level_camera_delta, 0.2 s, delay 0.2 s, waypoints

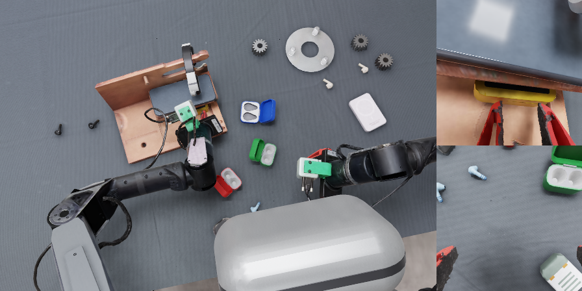R 212 922 146, -46 89 1, 12 5 99, 98. L -50 988 329, -5 63 77, 90 -31 31, 27. Camera 1024, 0 97 25, 100 0 0

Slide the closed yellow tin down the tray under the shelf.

R501499501499500500501 L494499516500500500499
